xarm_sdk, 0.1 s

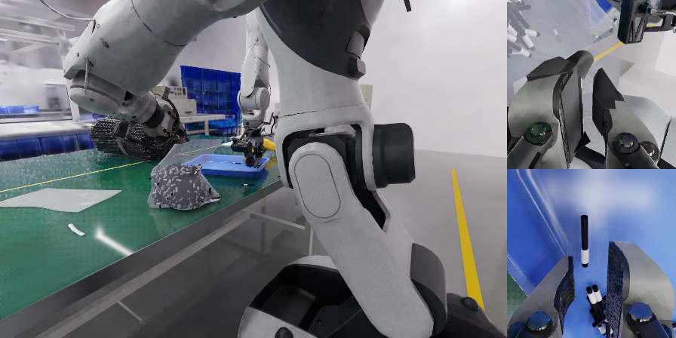R 234 -81 31, 1 1 -100, 100 8 1, 18. L 222 258 182, 24 -83 -50, 13 -49 86, 0. Camera -302 691 273, 55 -79 -26, -82 -57 0
right.set_servo_cartesian([233.6, -80.8, 31.2, 179.7, -0.3, 94.5])
right.set_gripper_position(127)
left.set_servo_cartesian([222.4, 258.2, 182.3, 120.2, -0.4, 16.0])
left.set_gripper_position(0)

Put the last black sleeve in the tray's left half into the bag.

right.set_servo_cartesian([231.9, -80.7, 18.4, 180.2, 0.2, 95.5])
right.set_gripper_position(131)
left.set_servo_cartesian([222.4, 258.2, 182.5, 120.2, -0.4, 16.0])
